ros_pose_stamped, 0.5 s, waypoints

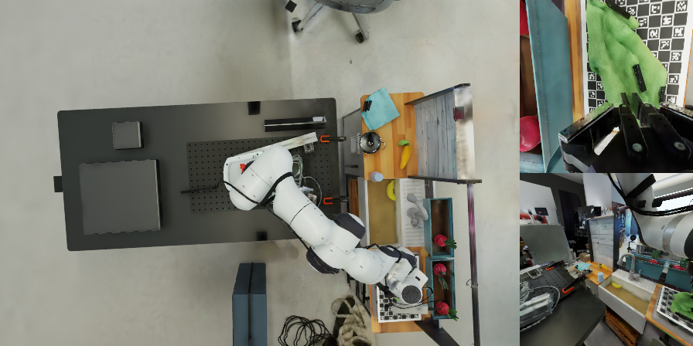R 614 -490 127, 22 -15 -96, -98 -5 -21, 9. Camera 12 62 2009, -1 -3 -100, 100 -1 -1
pose: {position: {x: 0.6137, y: -0.4897, z: 0.1267}, orientation: {x: -0.712, y: 0.689, z: -0.134, w: 0.021}}
gripper: {position: 0.0086}

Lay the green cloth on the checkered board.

pose: {position: {x: 0.6071, y: -0.4782, z: 0.1116}, orientation: {x: -0.706, y: 0.695, z: -0.135, w: 0.014}}
gripper: {position: 0.0000}
